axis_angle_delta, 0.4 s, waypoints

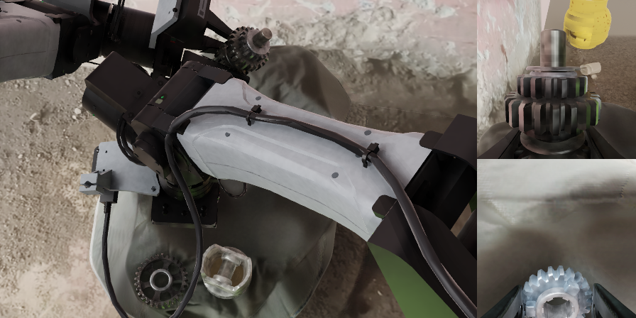R 265 65 16, 7 9 -99, 100 0 7, 47. L 390 9 109, -9 -97 -24, -100 9 3, 39. Camera 25 -15 702, 39 3 -92, 4 -100 -2

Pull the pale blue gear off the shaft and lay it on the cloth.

right position: 0.0 -0.2 1.8; rotation: 0.28 -0.95 -0.12 0.2; gripper: 5.5
left rotation: -0.39 -0.91 -0.11 0.1; gripper: 0.0
